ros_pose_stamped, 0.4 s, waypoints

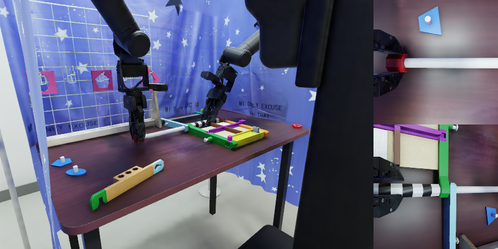R 357 -45 29, -1 50 -86, 100 1 0, 25. L 354 289 26, 0 -1 -100, -100 -1 0, 32. Camera -332 594 281, 76 -59 -27, -61 -79 -1
right_pose: {position: {x: 0.3566, y: -0.0446, z: 0.0289}, orientation: {x: -0.681, y: -0.684, z: -0.183, w: 0.187}}
right_gripper: {position: 0.0249}
left_pose: {position: {x: 0.3543, y: 0.2890, z: 0.0265}, orientation: {x: 0.709, y: -0.705, z: 0.003, w: 0.004}}
left_gripper: {position: 0.0319}

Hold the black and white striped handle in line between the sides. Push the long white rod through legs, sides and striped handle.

right_pose: {position: {x: 0.3565, y: -0.0437, z: 0.0292}, orientation: {x: -0.680, y: -0.685, z: -0.183, w: 0.188}}
right_gripper: {position: 0.0000}
left_pose: {position: {x: 0.3566, y: 0.2829, z: 0.0263}, orientation: {x: 0.710, y: -0.705, z: 0.002, w: 0.000}}
left_gripper: {position: 0.0000}
